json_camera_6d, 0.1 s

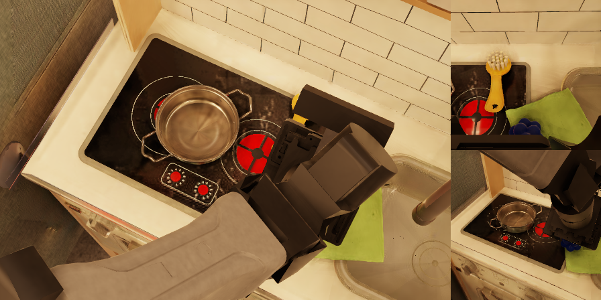R 93 56 760, 26 -25 93, 90 42 -14, 55. Camera 766, 0 -33 -94
{"arm": {"position": [0.093, 0.056, 0.760], "rotation": [0.355, -0.874, -0.332, 0.898, 0.418, -0.141], "gripper": 0.055}}

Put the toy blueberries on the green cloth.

{"arm": {"position": [0.093, 0.056, 0.760], "rotation": [0.355, -0.874, -0.332, 0.898, 0.418, -0.141], "gripper": 0.050}}
